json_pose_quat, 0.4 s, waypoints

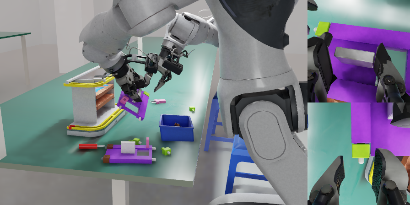R 297 -3 145, 36 40 -84, 82 29 49, 32. L 316 77 143, -33 -58 -75, -20 82 -54, 45. Camera -28 1159 452, 25 -92 -29, -97 -26 0
{"right": {"position": [0.297, -0.003, 0.145], "rotation": [0.043, 0.528, 0.801, 0.280], "gripper": 0.032}, "left": {"position": [0.316, 0.077, 0.143], "rotation": [0.191, 0.045, -0.934, 0.299], "gripper": 0.045}}

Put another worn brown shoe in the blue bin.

{"right": {"position": [0.325, -0.026, 0.169], "rotation": [-0.155, 0.671, 0.668, 0.283], "gripper": 0.034}, "left": {"position": [0.318, 0.079, 0.141], "rotation": [0.189, 0.047, -0.935, 0.297], "gripper": 0.000}}
